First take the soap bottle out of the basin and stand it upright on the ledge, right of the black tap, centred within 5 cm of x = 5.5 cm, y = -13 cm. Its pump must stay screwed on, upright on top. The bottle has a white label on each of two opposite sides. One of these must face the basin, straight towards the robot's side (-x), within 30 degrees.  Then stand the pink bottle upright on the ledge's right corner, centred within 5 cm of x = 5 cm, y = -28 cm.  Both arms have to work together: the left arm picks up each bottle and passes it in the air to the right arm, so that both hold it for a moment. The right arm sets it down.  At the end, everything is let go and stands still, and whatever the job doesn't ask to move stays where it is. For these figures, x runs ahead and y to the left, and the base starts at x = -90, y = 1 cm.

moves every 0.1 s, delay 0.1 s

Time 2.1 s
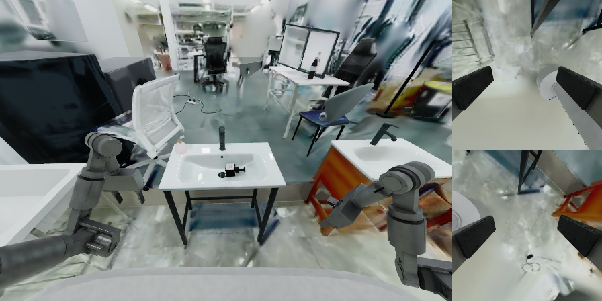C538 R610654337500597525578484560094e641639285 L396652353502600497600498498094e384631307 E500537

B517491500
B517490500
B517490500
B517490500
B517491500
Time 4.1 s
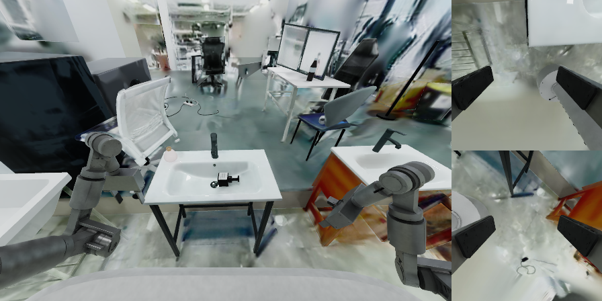C537 R610657338500597525578484561094e642643286 L396655352502600497600498499094e385634307 E500537

B517491500
B517491500
B517491500
B517491500
B517490500
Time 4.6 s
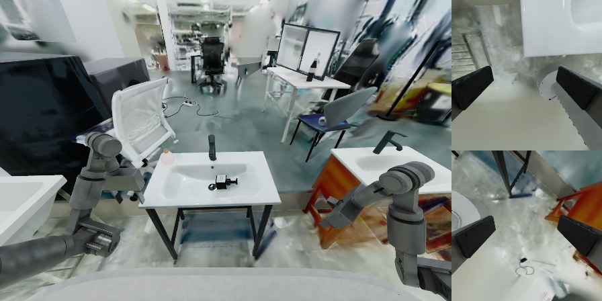C538 R612653335500597525579484560094e643638282 L398650352502600497600498497094e386629306 E500537

B517490500
B517490500
B517491500
B517491500
B517491500
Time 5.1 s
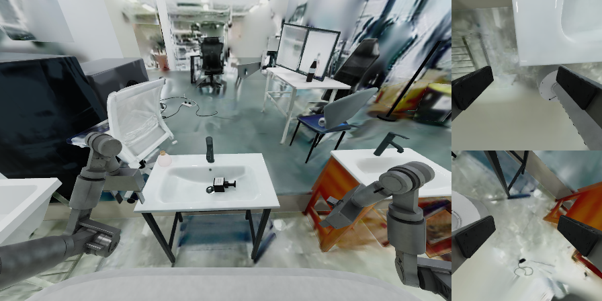C537 R608656340500597525578484561094e640642288 L394654354502600497600498499094e383633308 E500537

B517491500
B517490500
B517490500
B516490500
B517491500
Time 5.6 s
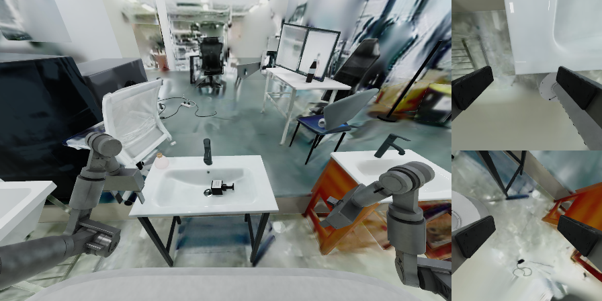C537 R602653339500597525578484561094e634638287 L388650354502600497600498499094e377630308 E500537

B517491500
B517491500
B517491500
B517490500
B517491500
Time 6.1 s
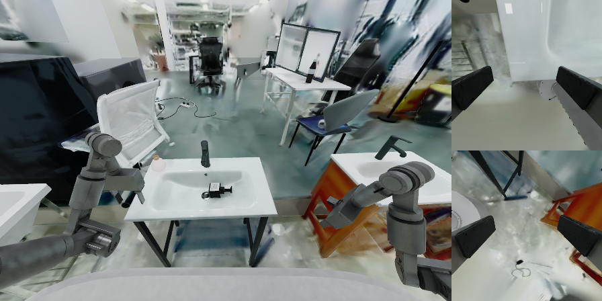C538 R609654340500597525577484561094e641639288 L395651353502600497600498499094e384630307 E500537

B517490500
B517491500
B517491500
B517491500
B517490500
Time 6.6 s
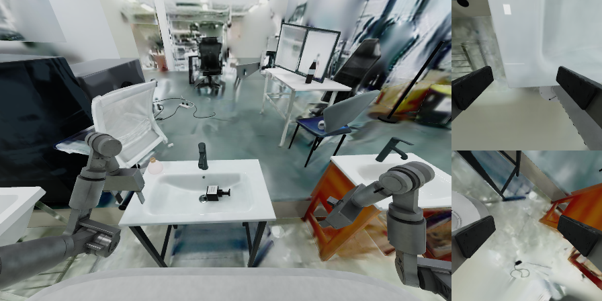C538 R612656336500597525578484561094e644642284 L398654351502600497600498499094e387633305 E500537

B517490500
B517490500
B517491500
B517491500
B517491500
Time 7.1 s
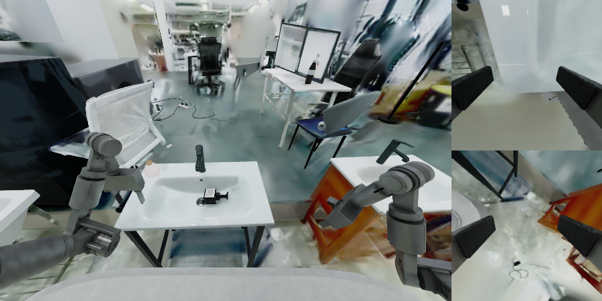C538 R609657337501597525579484560094e640642285 L395654355502600497600498497094e384633309 E500537

B517491500
B512493500
B508495500
hold
hold
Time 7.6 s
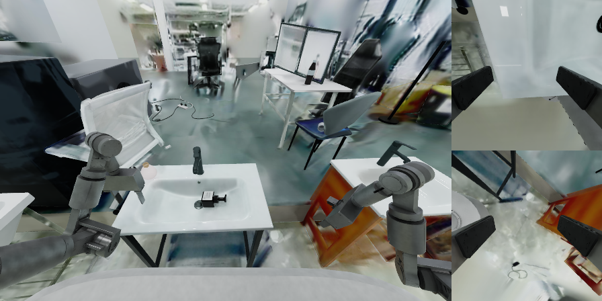C537 R609655337500597525578484560094e640640285 L395652353502600497600498498094e384631308 E500537

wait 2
L506500500500503500500
L513500501500506500500
L528501502500513501500
L540502502500520501500
L553503502500526500500e511493510
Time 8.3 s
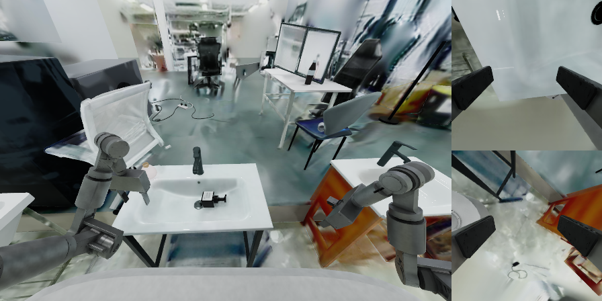C537 R609655337500597525578484560094e640640285 L403653354500600497599499484094e387631309 E500537

L560503503500529501500e512489513
L562503503500530501500
L563502503500530501500
L563502503500530501500
L563502503500530501500
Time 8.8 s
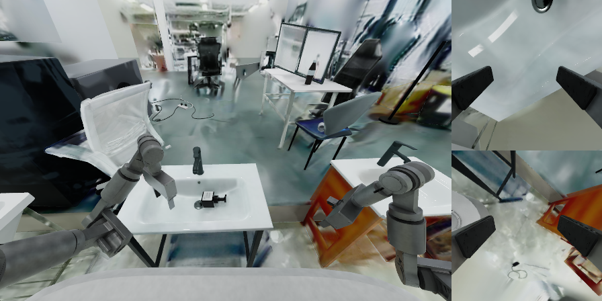C537 R609655337500597525578484560094e640640285 L435655355497600497576500436094e398625315 E500537

L563502503500529501500e527477517
L563502503500529501500e529475516
L560503505501529501500
L558504507501528501500
L546508514500524501500
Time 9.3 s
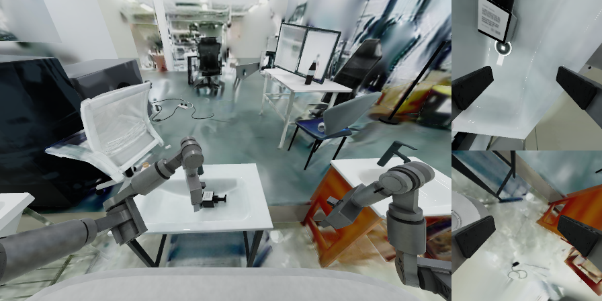C537 R609655337500597525578484560094e640640285 L467657358494600500531501405094e414614323 E500537

L536511520500521500500
L522516529500516500500
L512520536500513501500
L505519535500509501500
L501517533501506500500e514489501
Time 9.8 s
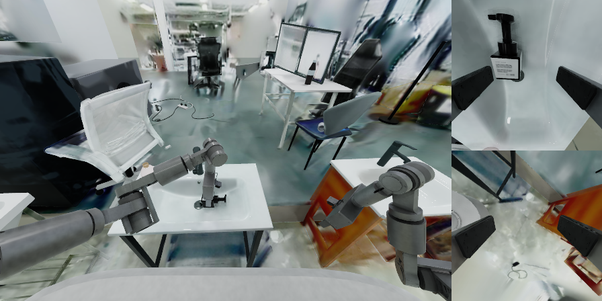C537 R609655337500597525578484560094e640640285 L481666371493600501498501400094e425604326 E500537

L500512523501504500500e512495499
L500508513500503500500
L500503506
hold
hold
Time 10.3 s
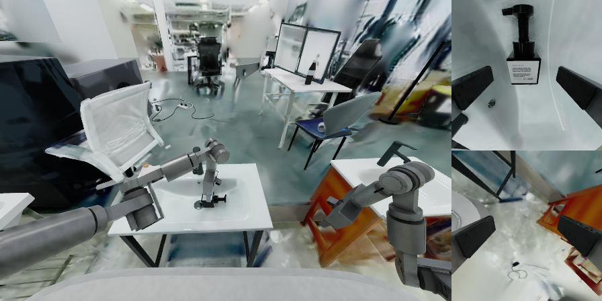C537 R609655337500597525578484560094e640640285 L481671380492600502491501400094e429600327 E500537

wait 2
L498504501
L495509501
L490517502500499500494
L485525503499499500494
L486526503
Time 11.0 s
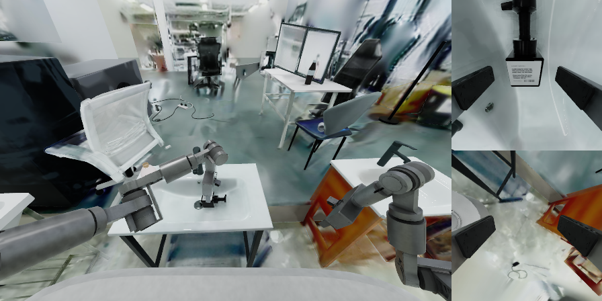C537 R609655337500597525578484560094e640640285 L479675381493600502492501400090e428602326 E500537

L489523501
L492520500
L493519500
L496513501e502509495
L497508500e504507495
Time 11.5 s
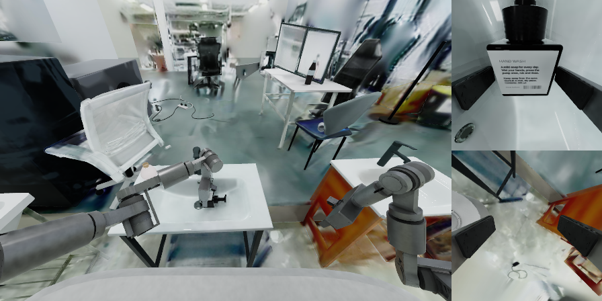C537 R609655337500597525578484560094e640640285 L474686382493600501492501400089e425607325 E500537

L500504499500499500460
L500501499500500500460
L500500500500500500460
L499500500500500500460
L500500500500500500460
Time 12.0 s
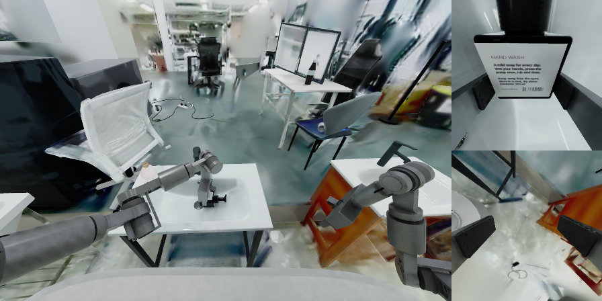C537 R609655337500597525578484560094e640640285 L473688381493600501492501400063e426609324 E500537

L500500500500500500460
hold
R494498501500498502500 L501496500
R488496503501496503500 L502491500
R473491507502492507500 L504481498
R461487510503489511500e492497509 L507473496500500499490
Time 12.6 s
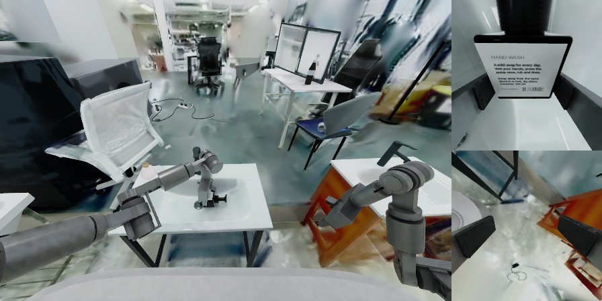C537 R606653338496597526576486563094e639640286 L474685381493600501492500400063e425609323 E500537

R451484512504486514500e490498510 L513468485500499491490
R445483513504484515500 L518465474500499485490
R442482513504483515500 L520464464499499479490
R442482513504483516500 L524463457499499475490
R443482514504484516500 L521467462499499474490
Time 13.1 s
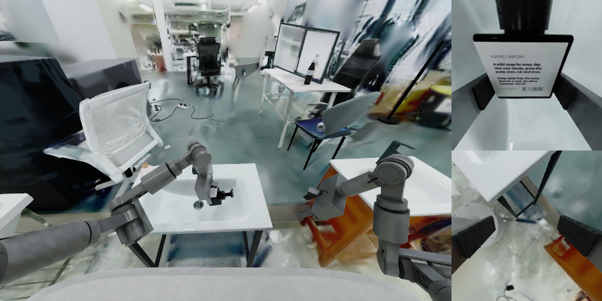C537 R579645344464589527558499582094e630640291 L483666369519598501494503400064e415617320 E500537

R443482513504484516500 L520469469499498473490e468532478
R442481513504484516500 L517473480499498471490e467531475
R443481513504484516500 L515477488499498470490
R442481513504483516500 L512481497499497469490
R442481512504483515500 L511483501499498468490
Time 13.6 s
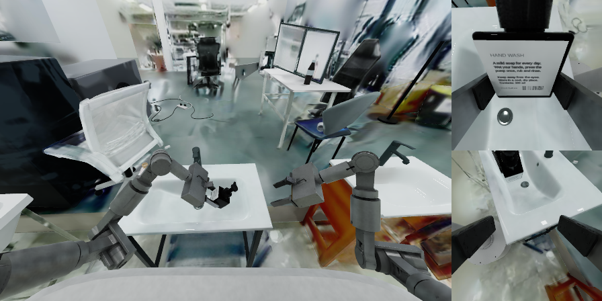C537 R549635352433572517530505595094e616641296 L492652357566575501499503400064e401635306 E500537

R444481512504484515500 L510484503498498469490
R445481512504485515500 L510484502498498470490
R454484510503487513500 L509486502499498474490
R463487508502489510500 L507489502498498479490
R476491505502493507500 L505492501498499486490
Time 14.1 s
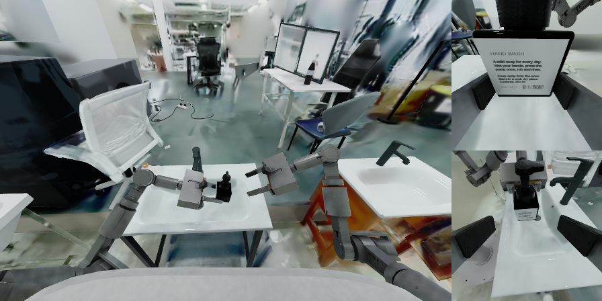C537 R522627358415552500501502600094e601638301 L497645358594533502502501400063e398648289 E500537

R485494503501496504500 L503494501499499491490
R493498501 L502496501500499496490
R498499500 L501498500
hold
hold
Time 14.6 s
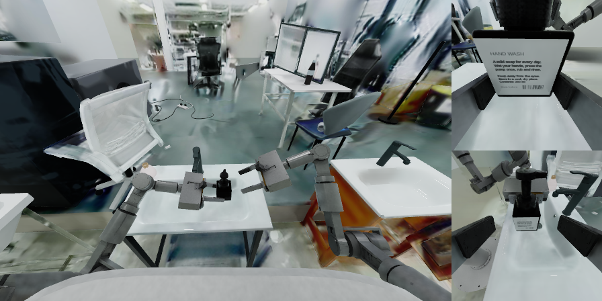C537 R517625359412547496496501600094e597636303 L498644359597522503504500400063e400650285 E500537

hold
R495503500
R491506500500500501500
R481512499500500502492
R474517499500500502492
R473517498500499502494
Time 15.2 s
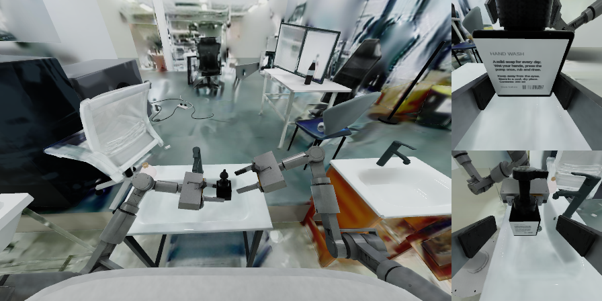C537 R511627360411546497496499600089e595637302 L498644359597522504504500400063e400650285 E500537

R475514499
R480511499
R484508499
R489505499
R493503499
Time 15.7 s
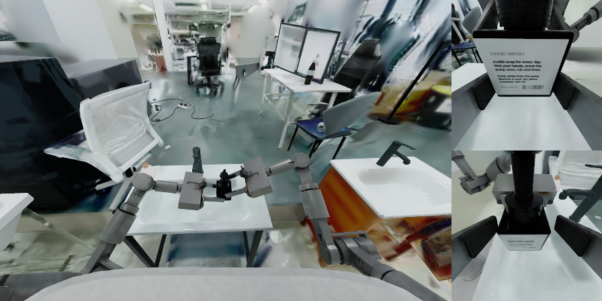C537 R500633359410544496495499600085e589639299 L498644359597522504504500400063e400650285 E500537

R497502500500500500460
R499500500500500500460
R500500500500500500460
R500500500500500500460
R500500500500500500460
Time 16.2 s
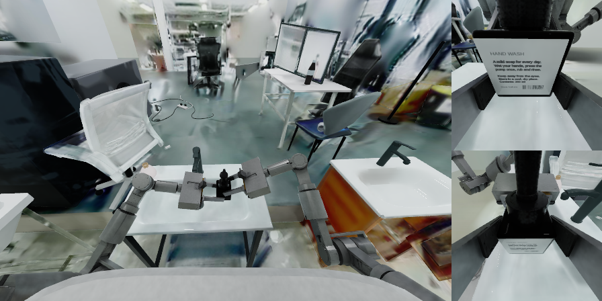C537 R499634359410544496495499600064e588640299 L498644359597522504504499400063e400650285 E500537

R500500500500500500460
hold
hold
L499500500500500500532
L499500500500500500532
L492498500500500500523
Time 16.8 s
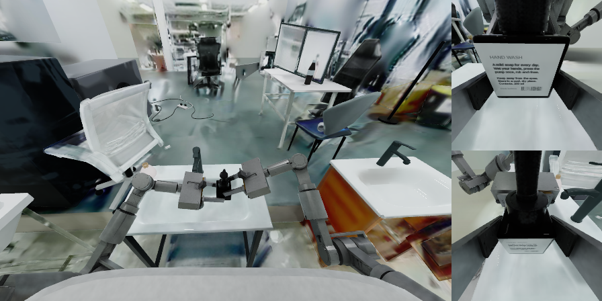C537 R499635359411545496495500600064e588640299 L498643359598522504504499400082e399650285 E500537

L484497500
R500501505500504500490 L467494500
R499502509500507500490 L453491500
R497503520501515501490 L443491505500498502500
R496505529501523501490 L439492509500496502500
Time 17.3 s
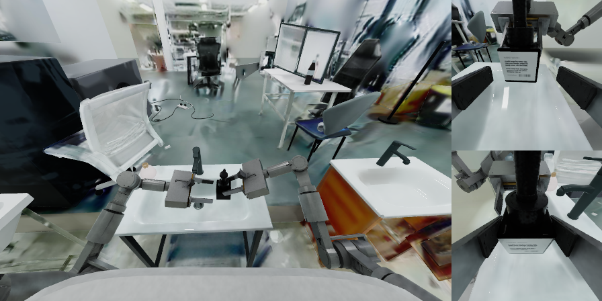C537 R499636362411545504504499600064e587642296 L483640359598522504504500400094e390650284 E500537

R496507535501528501490 L435494513501494502500
R495508540501531501490 L434494515500493503500
R495508541501532501490 L434494515500493503500
R494507540502532501490 L433494516500493503500
R494506540502532500490 L434496518500492503500e474490497
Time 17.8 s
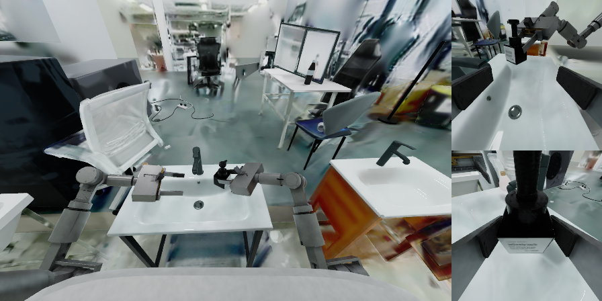C537 R497640383425543551556498583064e577648281 L449635366596525515516500401094e371646282 E500537

R494506539501532500490e463496482 L435496520500491503500e477490498
R494506539501532501490e461490488 L437499524500489504500
R495506540502531500490 L437500527501487505500
R494506535502528500490 L439503530501485506500
R493507531502524500490 L440505533500484506500
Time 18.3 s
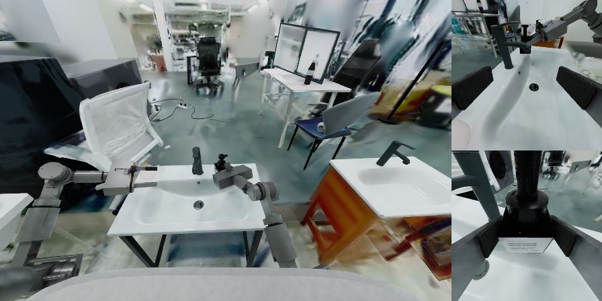C537 R495646404467542584593499537064e555644273 L416635377589532533534502406094e358640281 E500537

R495507525502517499490e498485530 L441505534500483506500
R498507521502512498490e505487531 L443505534500483506500e494494502
R500511514501507499490 L452505528500486505500e498496504
R500511508 L461503523500489504500
R500512503e513502511 L474502516500492503500
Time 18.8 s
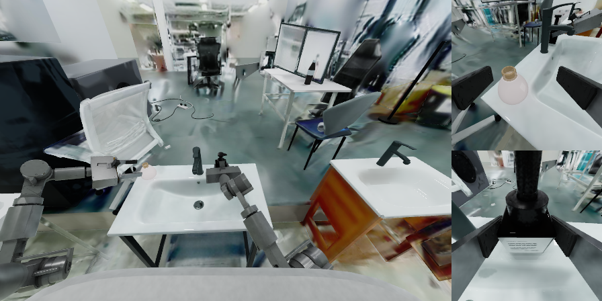C537 R494653414490541590599498512064e550637282 L388637393573540556558507419094e353637281 E500537

R500510502e517503513 L483501510500495502500
R502507502 L492501504
R502504501 L497500501
R501502500
Re506500506
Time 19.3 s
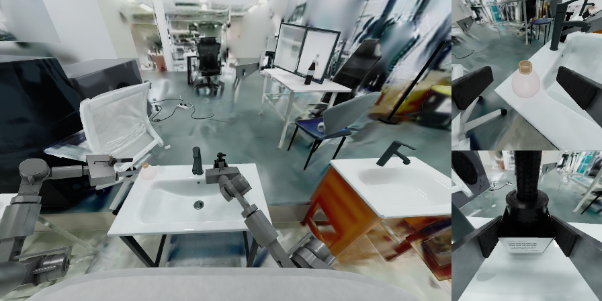C537 R493653416489539591599499513064e554637285 L383638397568542560563509423094e352636282 E500537

Re506500506
hold
hold
hold
hold
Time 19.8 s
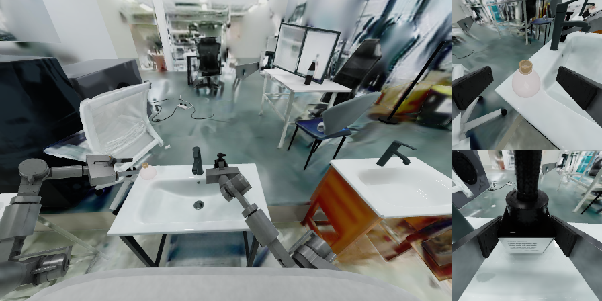C537 R493653416489539591599499512064e555637287 L383638397568542560563509423094e352636282 E500537

R500500500500500500532 L503502503500500500492
R500500499500500500532 L506504505500500500492
R500498494500500500524 L510507510499500501475
R501496491e512504505 L515511514498500501477
R503492480e517509501 L516510514498499500481
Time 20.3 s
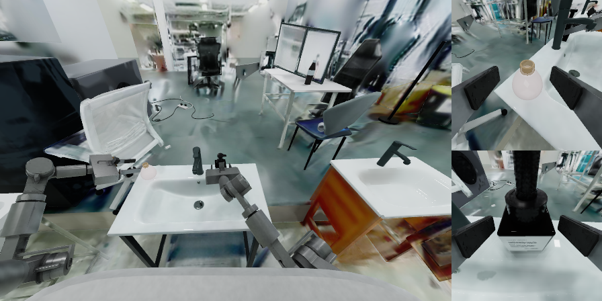C537 R494654414489540591599499512095e556638286 L385640400567543560563509423071e354636284 E500537

R505490471 L516510513499499500487
R503487468 L514509512500500500494
R504489467 L512507511
R503491477e513507499 L508504507
R502495486e515503509 L505503504
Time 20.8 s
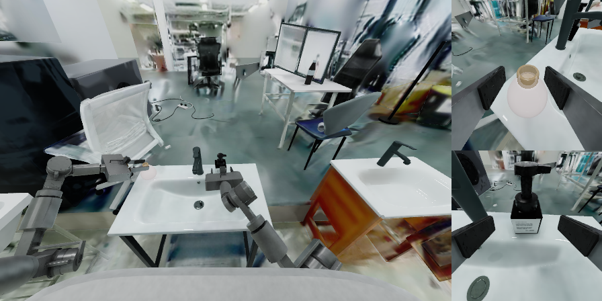C537 R495648400489540591599499512095e561644281 L392645406567544560564507423056e359636288 E500537

R502497495 L503501502500500500460
R500499498 L501500501500500500460
L500500500500500500477
Re505499506 L500500500500500500485
Re505498507 L500500500500500500485
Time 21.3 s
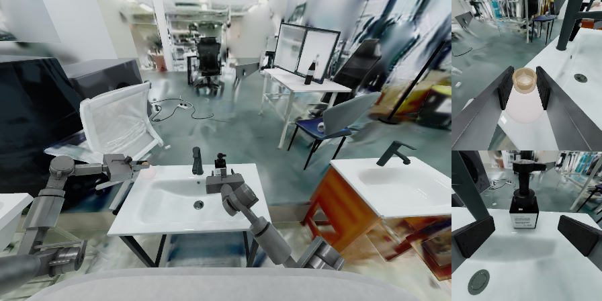C537 R496648397490541591599498512095e564645283 L393645407567543560564507424030e360636289 E500537

L500500500500500500485
hold
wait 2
R502499498500498500500 L500496500
R503498496500497500500 L500491500
R507499491500493499500 L502482498
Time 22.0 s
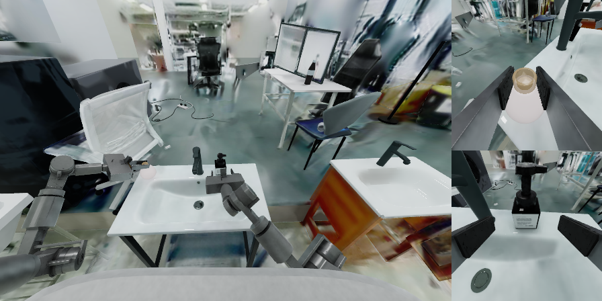C537 R496647397488540591599499514095e568645284 L393644407567543560564507424030e360636289 E500537

R510498487500490500500e538509507 L504475497500501500490
R515499484499488500500e548509509 L518479486500504500490
R516497482499486499500 L530485475499507500490
R516497481499486500500 L542493464499509499490
R516497481500486500500 L549496458499510499490
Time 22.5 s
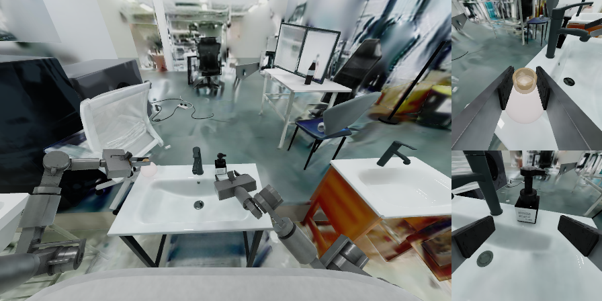C537 R501645388469541586594498535095e587649286 L402634400571544556559507420030e360636289 E500537

R516497481500486500500 L552499456498511499490
R517498481499486500500 L551498456499511499490
R517497481499486500500 L551498456499511499490e522515491
R517497481499486500500 L552498457498511499490e525515493
R517497481499486500500 L554498462499510499490
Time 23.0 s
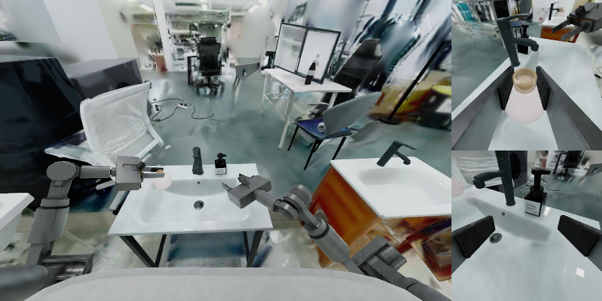C537 R509643378447542574581499558095e613648288 L429633378581543539542504409029e368643284 E500537

R517497481499486500500 L555498467499509499490
R517497481500485499500 L558499476499508499490
R516497480500485499500 L560499483499508499490
R516496481499486500500e539483499 L562499491499507499490
R516497482499487500500e535484497 L565499498500506499490
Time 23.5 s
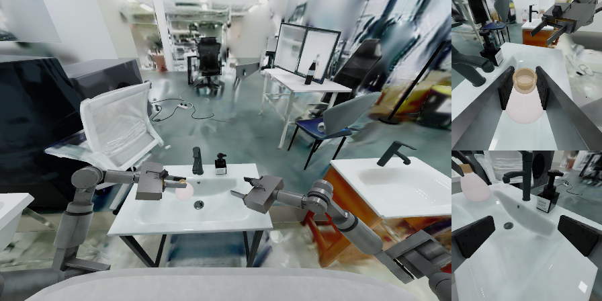C537 R516641367429542557562499579095e637640290 L459633364587543525527501404029e383648285 E500537

R514497484499489500500 L567498503500505500490e549497516
R512498487499491500500 L567498504499505500490e548494517
R507499492499494500500 L566498505499505499490
R505500495499497500500 L564498505500505499490
R502500497 L554498504500504499490
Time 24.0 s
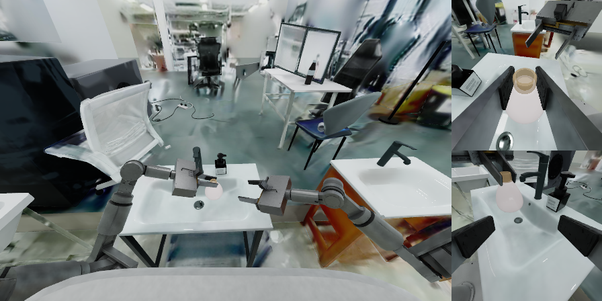C537 R522639360421542544548499588095e649633289 L493633365589543516518499402028e404645293 E500537

L545498503500503499490e512489515
L530498502e498491513
L516499501500502500490
L507500501
L502500500
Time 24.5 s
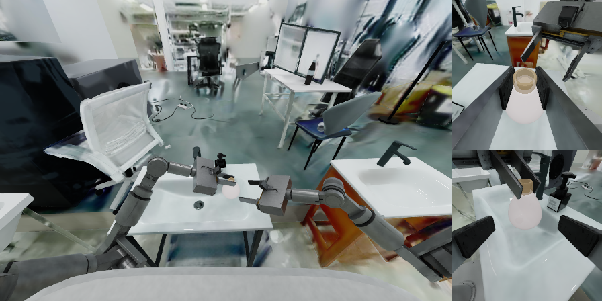C537 R522639359420542543547500588095e650633289 L510633367590542512513499401028e411641298 E500537

hold
hold
R496503502
R492505504
R484510508
R478514511
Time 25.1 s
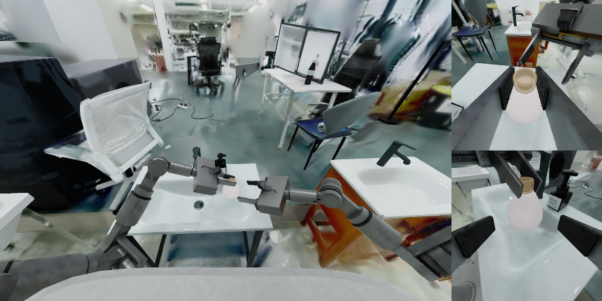C537 R520641361420542543547500588095e648634290 L511633367590542512513499401028e411641299 E500537

R476514511499499500500
R477513510
R479510510
R481509509
R486506506
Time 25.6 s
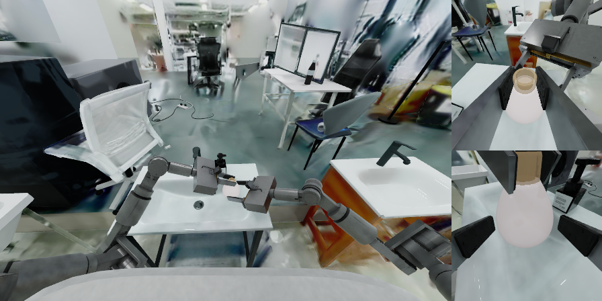C537 R509648367420543542547501588095e638636294 L511633367590542512513499401028e411641299 E500537

R491504503e488505500
R496502502500500499477e492504499
R498500500500500500477
R500500500501500500490
R500500500501500500492
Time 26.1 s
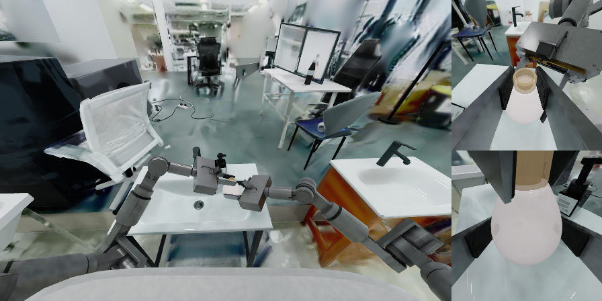C537 R505648368420543542547501588081e633637296 L511633367590542512513500401028e411641299 E500537

R500500500500500499492
R500501500500500499492
hold
hold
hold
L500499500500500500540
